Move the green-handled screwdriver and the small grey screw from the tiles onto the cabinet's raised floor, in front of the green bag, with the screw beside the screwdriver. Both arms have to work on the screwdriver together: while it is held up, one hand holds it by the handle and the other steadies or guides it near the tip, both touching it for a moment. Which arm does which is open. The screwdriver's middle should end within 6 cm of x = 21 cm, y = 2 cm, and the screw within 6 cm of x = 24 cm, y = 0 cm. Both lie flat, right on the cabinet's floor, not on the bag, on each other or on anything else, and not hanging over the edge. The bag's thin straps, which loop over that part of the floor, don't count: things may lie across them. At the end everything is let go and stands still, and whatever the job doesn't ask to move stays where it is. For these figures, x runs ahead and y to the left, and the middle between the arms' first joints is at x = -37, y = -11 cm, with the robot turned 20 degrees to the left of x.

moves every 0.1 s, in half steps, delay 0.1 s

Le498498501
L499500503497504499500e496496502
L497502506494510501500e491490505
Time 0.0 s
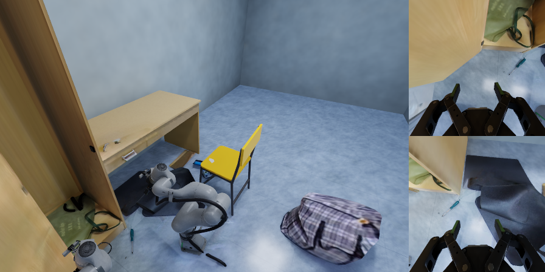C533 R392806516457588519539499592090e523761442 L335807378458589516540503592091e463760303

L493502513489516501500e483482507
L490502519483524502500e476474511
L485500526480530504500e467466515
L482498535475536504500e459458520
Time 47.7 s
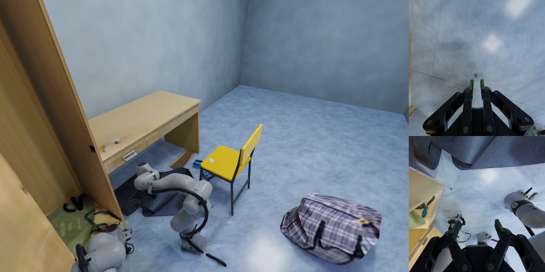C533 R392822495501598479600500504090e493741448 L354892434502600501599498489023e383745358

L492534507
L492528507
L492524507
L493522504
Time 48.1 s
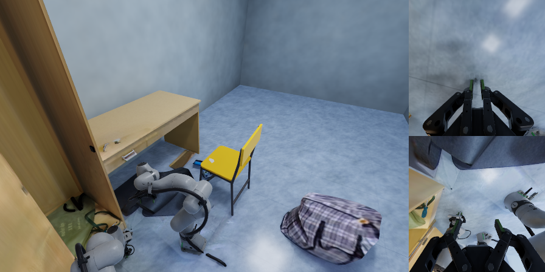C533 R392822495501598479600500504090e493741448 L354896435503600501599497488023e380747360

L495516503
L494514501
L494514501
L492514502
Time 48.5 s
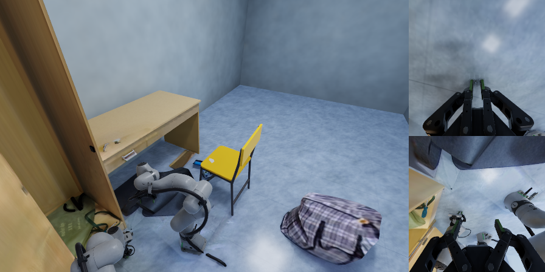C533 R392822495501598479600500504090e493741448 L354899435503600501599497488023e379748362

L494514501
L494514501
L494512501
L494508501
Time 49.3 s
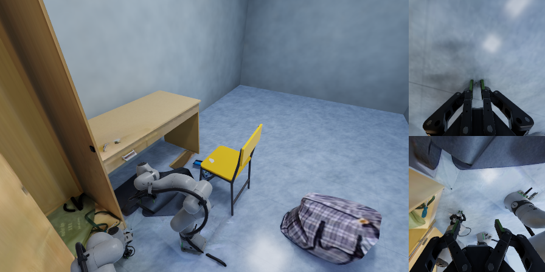C533 R392822495501598479600500504090e493741448 L354901435502600501599498488023e378750363

hold
hold
hold
hold
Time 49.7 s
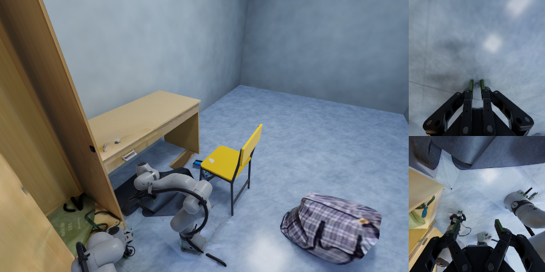C533 R392822495501598479600500504090e493741448 L353901436501600500599499488023e378750363

L499502498500500500478
L499502498500500500478
L499502498500500500480
L504502498500500500491
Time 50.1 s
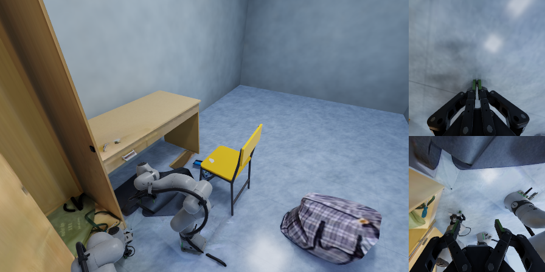C533 R392822495501598479600500504090e493741448 L353901436501600501599499488007e378750363

L504502500500500500495
L504502498500500500495
L504502498500500500495
L504502500
L504502498
L504502498
L504502498
L504502498
L504502498
L504502498
L504502498
L504502498
L504502498
L504502498
L504502498
L504494498
L504488498
L501470502500496500495
L499452503500492500495
L492436511500480500495
L489424513499470498495
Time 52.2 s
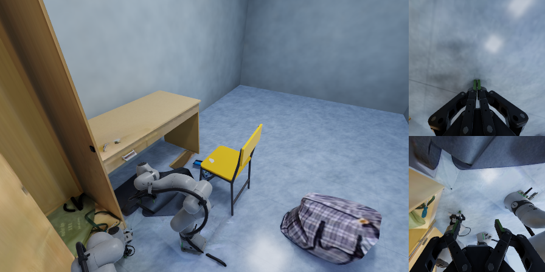C533 R392822495501598479600500504090e493741448 L352900436500600501599500490005e379749363

L483422518497460499495
L479426520496454497495
L479432525498448496495
L478438526498444496495
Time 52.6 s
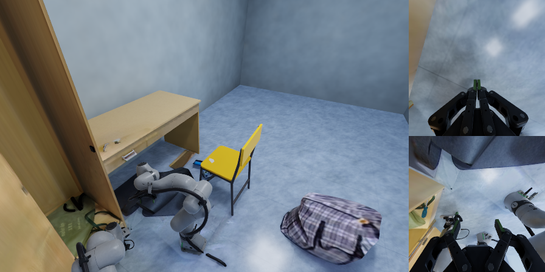C533 R392822495501598479600500504090e493741448 L348891440499600502600500509005e381747361

L478442526498444496495
L477442524498444496495
L476442527498444496495
L476440527497442495495
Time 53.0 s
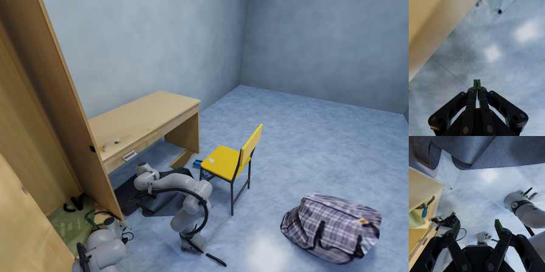C533 R392822495501598479600500504090e493741448 L343885445499600502593500537005e382747361

L474440528497444495495
L475442529497444495495
L474448532498444496495
L475452534498444496495
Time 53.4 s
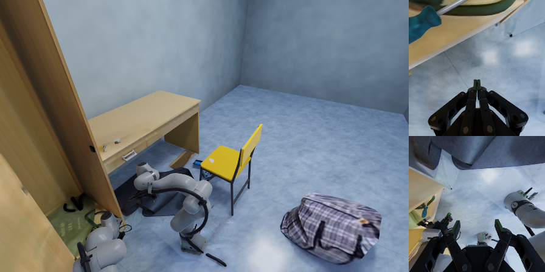C533 R392822495501598479600500504090e493741448 L338878450498600501579501561005e382747361

L474458537499444494495
L472460540499444494495
L470464541499444494495
L468464542499444494495
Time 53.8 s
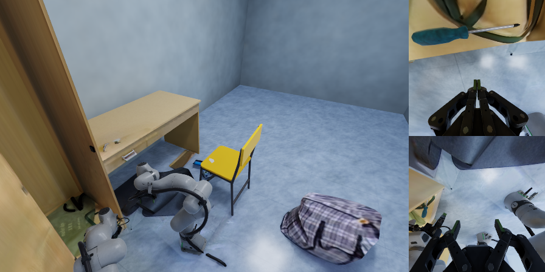C533 R392822495501598479600500504090e493741448 L333873454497600501559501581005e382748363

L471466543500444491495
L471466543500444491495
L469468544501444490495
L467472548501444490495
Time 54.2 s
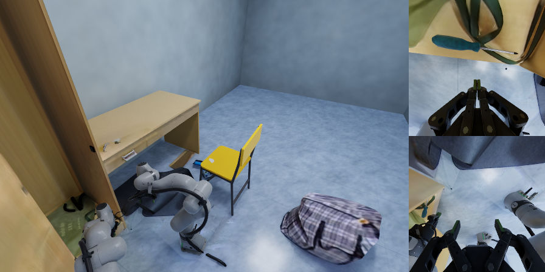C533 R392822495501598479600500504090e493741448 L328868460498600500533500594005e381750366

L468478549503444489495
L466484550503446489495
L466488550504446486495
L464490551506446486495
